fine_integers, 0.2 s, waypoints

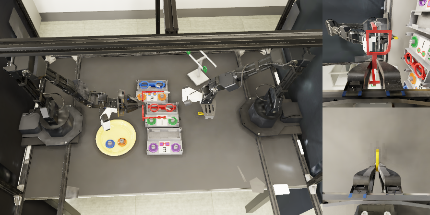R 21 -198 45, 0 4 -100, 100 -4 0, 4. L -3 86 171, -9 -99 -10, -1 10 -100, 7. Camera -628 38 1175, 52 -3 -86, -5 -100 0
2093,-19786,4460,-22430,-21600,-388,394,-283,8620,17122,-886,-22694,20599,679

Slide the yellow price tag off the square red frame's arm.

1857,-20371,3167,-22503,-21702,-122,0,-270,8615,17110,-879,-22695,20603,0
